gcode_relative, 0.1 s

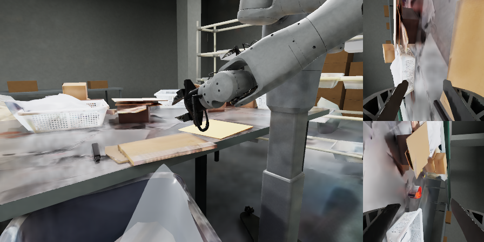R 498 -223 333, 67 66 -34, 24 24 94, 71. L 195 367 152, 94 4 -34, -34 -1 -94, 49. Camera -381 778 266, 78 -59 -21, -61 -80 -2

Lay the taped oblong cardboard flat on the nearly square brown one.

T1 G91 G1 X0.0 Y0.0 Z0.0 A0.0 B0.0 C0.0 S71.9
T2 G91 G1 X-4.3 Y6.9 Z-4.7 A1.2 B-0.9 C0.4 S49.6
